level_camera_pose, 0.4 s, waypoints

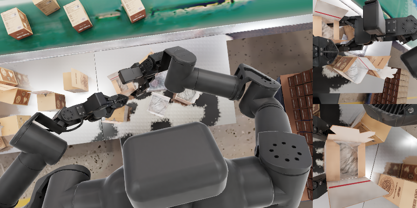R -128 937 141, -52 82 -24, -42 0 91, 69. L -127 818 69, 65 70 30, 42 0 -91, 0. Camera 994, -1 100 6, 100 1 0
R468734285448582476458500591069 L468704267565570530542500409000

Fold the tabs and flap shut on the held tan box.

R468734285449582476458501591063 L464710278564570530542500409000
